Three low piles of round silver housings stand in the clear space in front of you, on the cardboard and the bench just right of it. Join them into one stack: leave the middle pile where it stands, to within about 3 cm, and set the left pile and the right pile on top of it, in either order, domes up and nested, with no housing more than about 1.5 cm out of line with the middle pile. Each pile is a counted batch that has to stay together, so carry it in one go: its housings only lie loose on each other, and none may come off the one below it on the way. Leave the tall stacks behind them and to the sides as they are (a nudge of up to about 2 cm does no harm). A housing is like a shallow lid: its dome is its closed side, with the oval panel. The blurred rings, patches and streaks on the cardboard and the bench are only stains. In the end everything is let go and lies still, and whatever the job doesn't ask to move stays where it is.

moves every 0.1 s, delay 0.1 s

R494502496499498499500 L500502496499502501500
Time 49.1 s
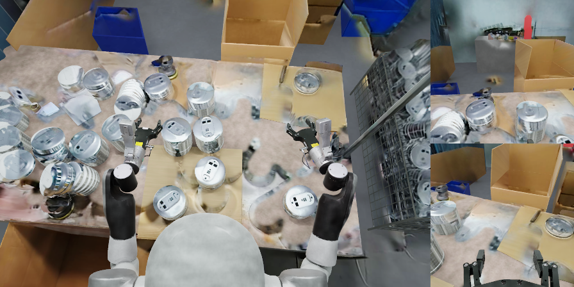C565 R576727380474529592596500527070e580744249 L435722381513527595599499487069e419746252

R488503493499496498500 L499504492498504502500
R478506487498493497500 L497508486497507503500
R471509483497491496500 L496511481497509504500
R476508485497492496500 L495510484497507504500
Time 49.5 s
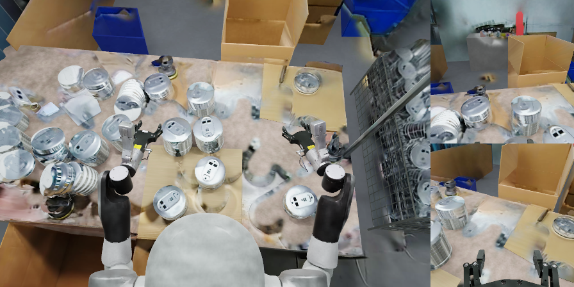C565 R569728377469531590594498533070e582744248 L436724377520530593598501478069e414744249

R477508485497492496500 L495510484497507504500
R473509483497491495500 L496511482496509504500
R469510481497490495500 L494512479496509505500
R481507488498494497500 L496507487498505503500
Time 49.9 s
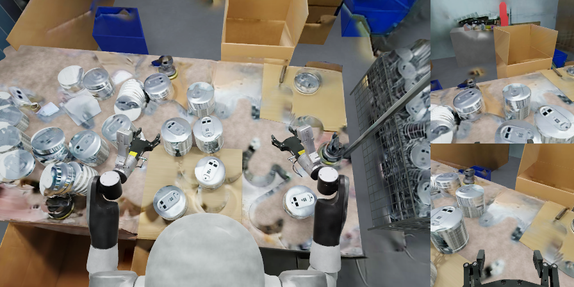C565 R558731370460537584589495545070e585743245 L435728370530536589594505466069e404741244

R482507488498494497500 L497508487497506503500e477487488
R474508484497492495500 L498510483496509503500e471482486
R469509481496490494500 L493513480496509506500
R481506488498494497500 L496509488497505503500
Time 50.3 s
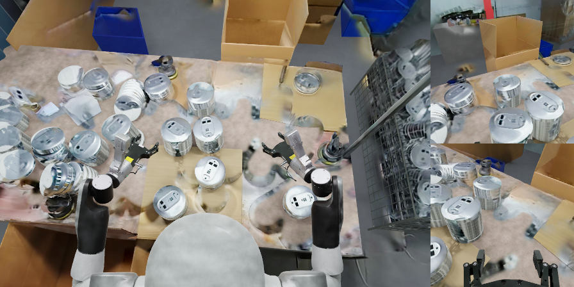C565 R548734365453542578583492555070e587742243 L434731363537541583589508456069e395736239

R482506488498494497500 L497509487497506503500
R474508484497491496500 L498510483497509504500
R468509481497490495500 L494514480496510505500
R482505489498494497500 L496509488497505503500
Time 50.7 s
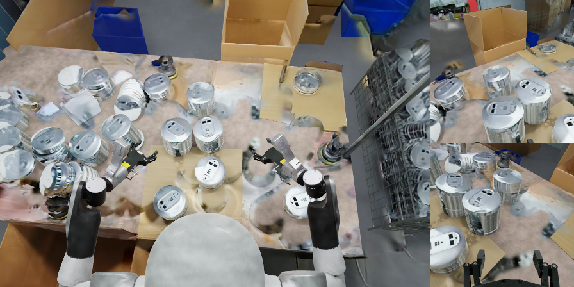C565 R540736360448547571578491563070e589740243 L433734358543545578584510447069e389731235

R481504488498493497500 L495509488497505503500
R475506485498492496500 L497511483497509503500
R469508481497490495500 L495514480496510505500
R481505488498494497500 L496510488497505503500
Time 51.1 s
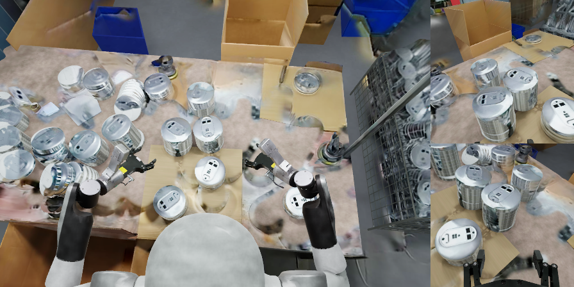C565 R529740353442552563569489572070e591739245 L432738351551551570576512436069e383725231

R482504489499494497500 L496509488497505503500
R475507485498491496500 L497512484496508504500
R469509481497489495500e507492514 L495514481496510505500
R482505490498494496500 L496509488497506503500
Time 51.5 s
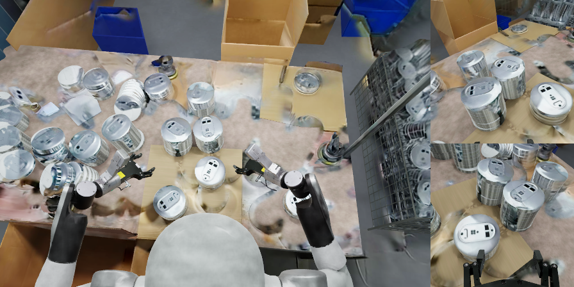C565 R521742348439556555561489578070e592738247 L432742346554555563570512429069e379720229

R482505489499494496500 L496510489497505503500
R475508485498492496500 L497513484497508504500
R469510481497490496500 L495515481496510505500
R482505490498494497500 L496510488497506503500
